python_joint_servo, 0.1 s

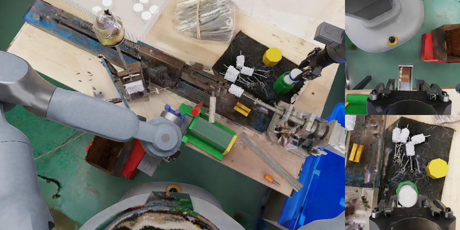R joints -130 -46 54 68 61 -6 -47, 534 -397 146, 5 18 -98, 95 -30 0, 40. L joints -18 -64 84 -119 35 -14 69, 253 20 89, 4 -3 -100, 45 89 -1, 41. Camera 116 -6 1044, 27 2 -96, 7 -100 0
right.servo_j([-2.271, -0.810, 0.938, 1.185, 1.070, -0.103, -0.825])
right.gripper.move(0.040)
left.servo_j([-0.307, -1.110, 1.473, -2.085, 0.614, -0.237, 1.207])
left.gripper.move(0.041)

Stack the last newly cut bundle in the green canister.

right.servo_j([-2.279, -0.816, 0.936, 1.184, 1.065, -0.104, -0.818])
right.gripper.move(0.030)
left.servo_j([-0.306, -1.114, 1.481, -2.080, 0.621, -0.241, 1.204])
left.gripper.move(0.042)
